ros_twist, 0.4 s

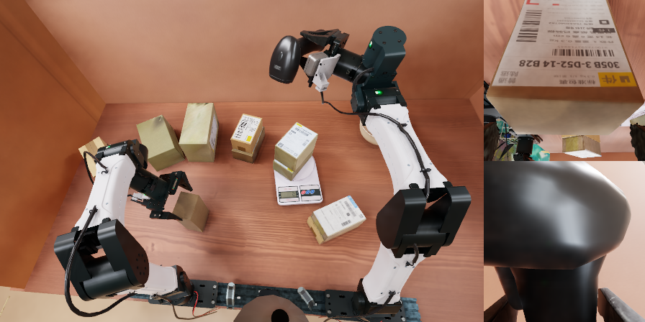R 533 -65 437, 53 84 7, 20 -21 96, 55. L 226 254 160, -7 -49 -87, 99 -15 0, 91. Camera -3 3 822, 49 12 -86, 7 -99 -9

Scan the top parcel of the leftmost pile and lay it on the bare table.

right_twist: {linear: {x: 0.000, y: 0.000, z: 0.000}, angular: {x: 0.00, y: 0.00, z: 0.00}}
right_gripper: {position: 0.015}
left_twist: {linear: {x: -0.001, y: 0.000, z: -0.040}, angular: {x: 0.00, y: 0.00, z: 0.00}}
left_gripper: {position: 0.091}
